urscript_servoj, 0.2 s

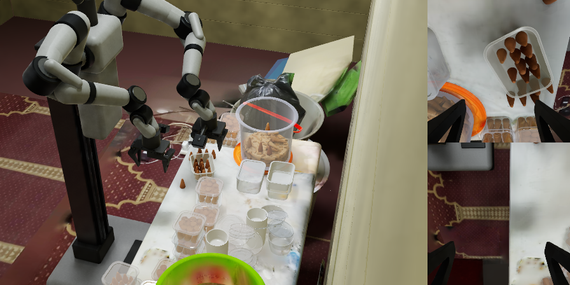R joints -70 77 -93 -135 4 47 -48, 267 -215 167, -4 -1 -100, 100 -1 -4, 89. L joints -61 14 -80 -98 -2 72 -58, 399 -17 134, 2 7 -100, -100 5 -2, 68. Camera 846 -1446 1274, -23 76 -60, 96 29 0
servoj([-1.2285, 1.3400, -1.6246, -2.3502, 0.0674, 0.8243, -0.8393]) # right
rq_move(2) # right
servoj([-1.0663, 0.2516, -1.3877, -1.7130, -0.0384, 1.2603, -1.0161]) # left
rq_move(62) # left

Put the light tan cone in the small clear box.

servoj([-1.0661, 0.2568, -1.3821, -1.7230, -0.0299, 1.2695, -1.0159]) # left
rq_move(58) # left
